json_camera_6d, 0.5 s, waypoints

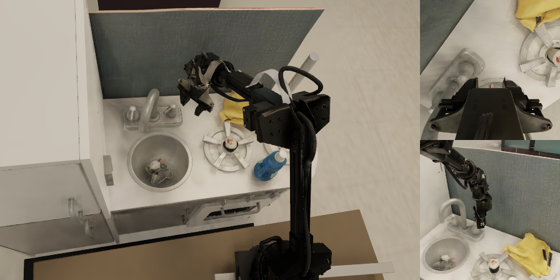R -42 -84 772, -20 42 88, 79 61 -11, 36. Camera 765, 21 -40 -89
{"arm": {"position": [-0.042, -0.084, 0.772], "rotation": [0.585, -0.673, 0.454, 0.786, 0.608, -0.111], "gripper": 0.036}}

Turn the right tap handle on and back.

{"arm": {"position": [-0.087, -0.092, 0.788], "rotation": [0.641, -0.633, 0.435, 0.740, 0.659, -0.132], "gripper": 0.036}}
